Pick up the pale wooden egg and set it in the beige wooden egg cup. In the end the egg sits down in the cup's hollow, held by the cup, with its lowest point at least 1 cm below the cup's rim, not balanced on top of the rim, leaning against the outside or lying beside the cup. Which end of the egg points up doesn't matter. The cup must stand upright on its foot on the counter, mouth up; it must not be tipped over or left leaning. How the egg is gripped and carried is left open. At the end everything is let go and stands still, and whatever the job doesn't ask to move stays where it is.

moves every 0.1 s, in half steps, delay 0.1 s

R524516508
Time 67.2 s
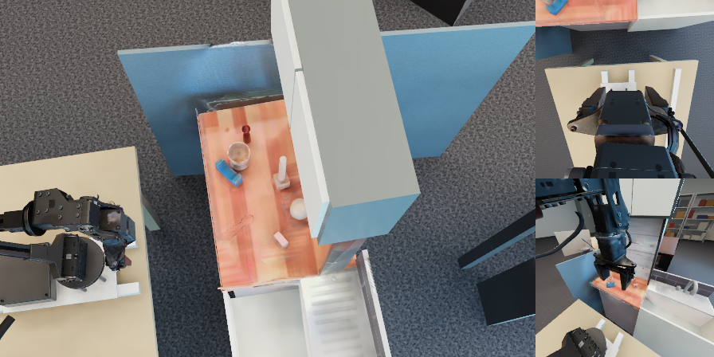C572 R443747310505600497491504600053

R548532517501500498500
R536524513
R535528514
R549534518501502498500
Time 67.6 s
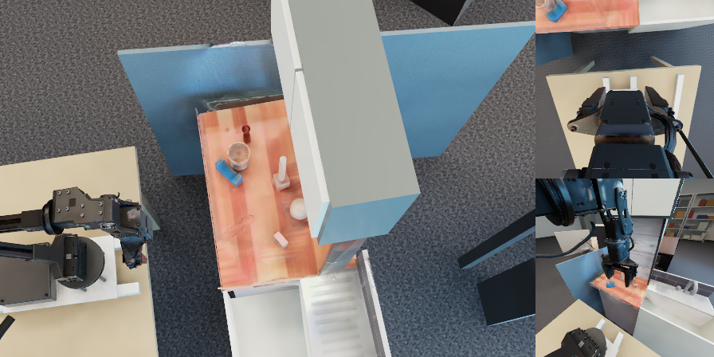C572 R450751312506600497493503600053

R554542522
R554542522502500504500
R556542523
R556542523
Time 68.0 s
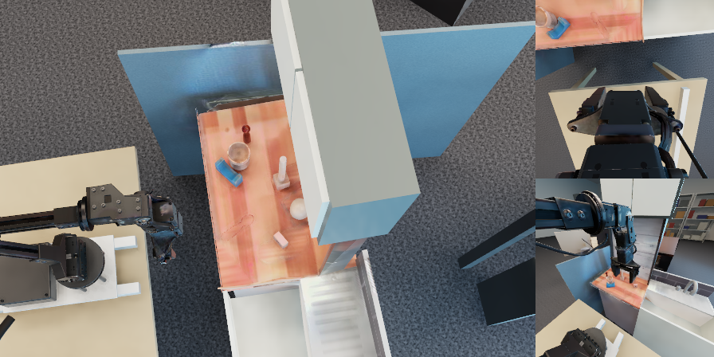C572 R461760315503600497494503600053

R556540523502500501500
R557540524
R557538524502500501500
R557538524
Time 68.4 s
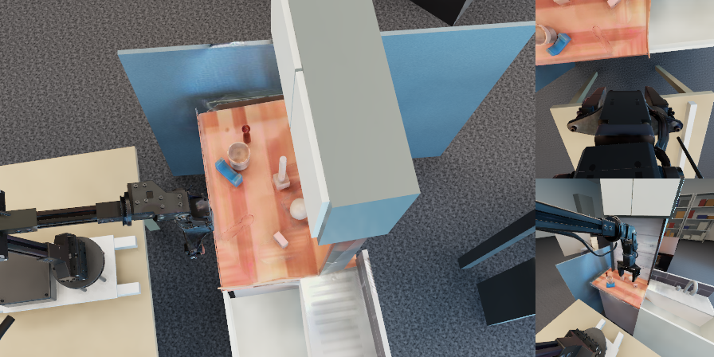C572 R472768319501600497495503600053

R560538524503502500500
R557538524
R559538525
R559540528504502501500
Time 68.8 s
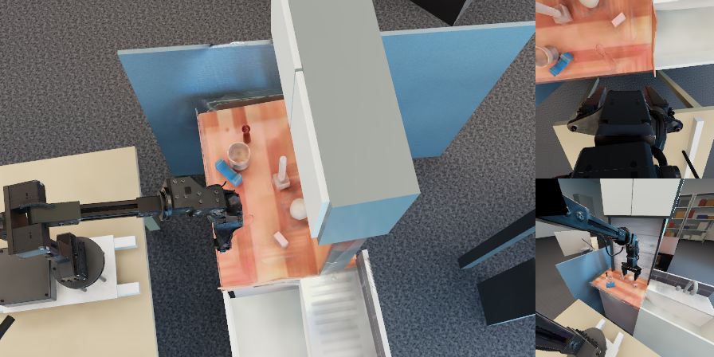C572 R483776322500600497496503600053

R558538527
R558538527
R559540528503502500500
R558538527
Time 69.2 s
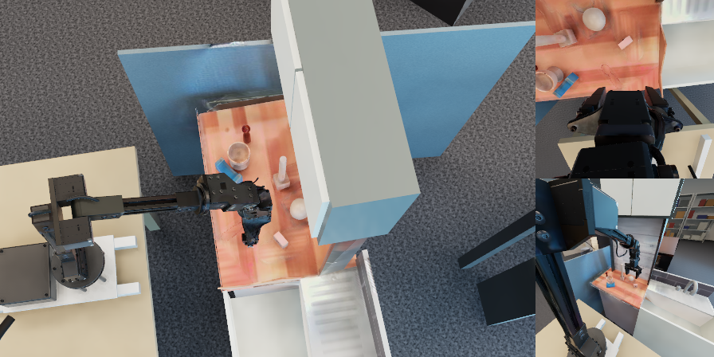C572 R494784326498600497497503600053

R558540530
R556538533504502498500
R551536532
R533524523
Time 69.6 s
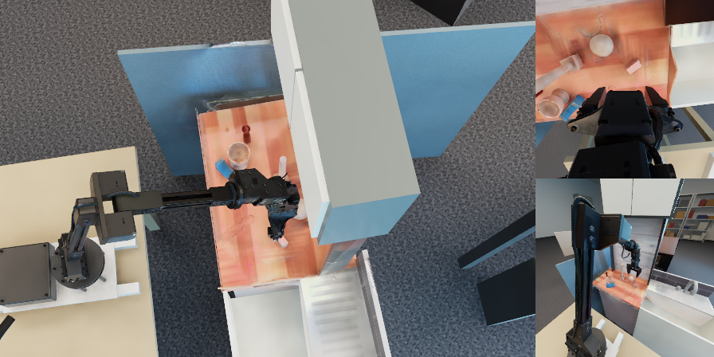C572 R504792331497600498498502600053

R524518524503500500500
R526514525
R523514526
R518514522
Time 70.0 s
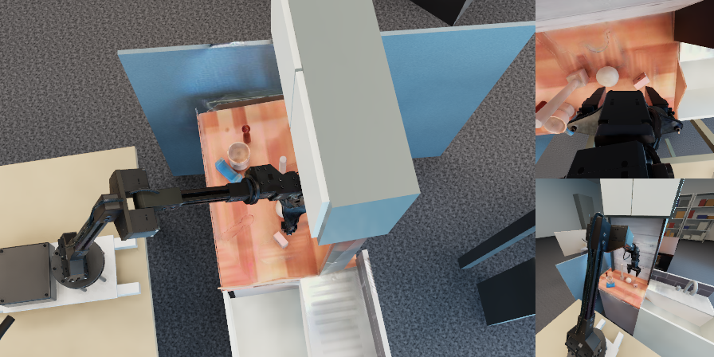C572 R509796334497600498498502600053

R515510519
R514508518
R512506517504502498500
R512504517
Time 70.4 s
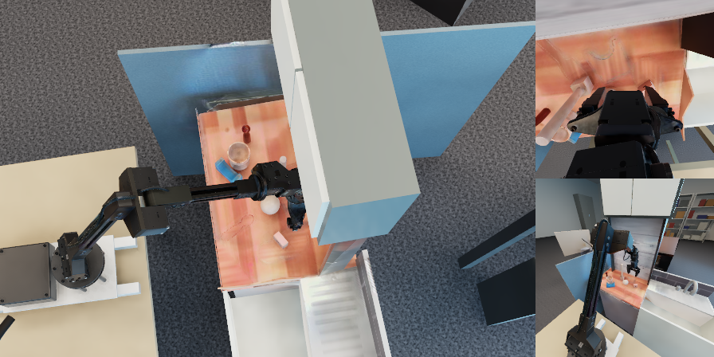C572 R511798336497600498499502600053

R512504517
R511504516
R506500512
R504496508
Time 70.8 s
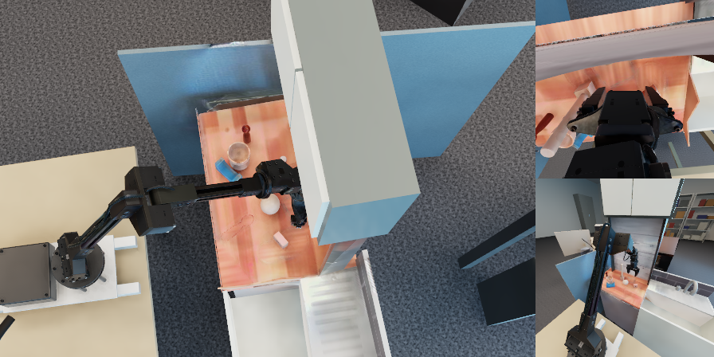C572 R513800338498600499499501600053

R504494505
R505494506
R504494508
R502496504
